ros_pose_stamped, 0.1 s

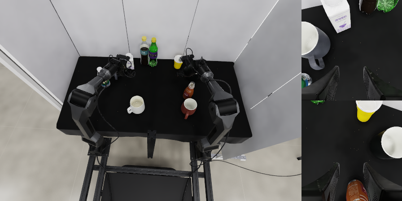R 420 -191 151, 43 13 -90, 31 -95 1, 42. L 422 174 127, 45 -10 -89, -22 -98 0, 41. Camera -192 1 934, 47 1 -88, 5 -100 2
right_pose: {position: {x: 0.4204, y: -0.1912, z: 0.1506}, orientation: {x: -0.962, y: -0.152, z: -0.227, w: 0.031}}
right_gripper: {position: 0.0421}
left_pose: {position: {x: 0.4218, y: 0.1742, z: 0.1269}, orientation: {x: 0.966, y: -0.107, z: 0.233, w: 0.025}}
left_gripper: {position: 0.0410}

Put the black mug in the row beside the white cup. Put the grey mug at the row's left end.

right_pose: {position: {x: 0.4707, y: -0.2368, z: 0.1335}, orientation: {x: -0.960, y: -0.144, z: -0.239, w: 0.033}}
right_gripper: {position: 0.0424}
left_pose: {position: {x: 0.4814, y: 0.2209, z: 0.1270}, orientation: {x: 0.967, y: -0.075, z: 0.242, w: 0.016}}
left_gripper: {position: 0.0423}
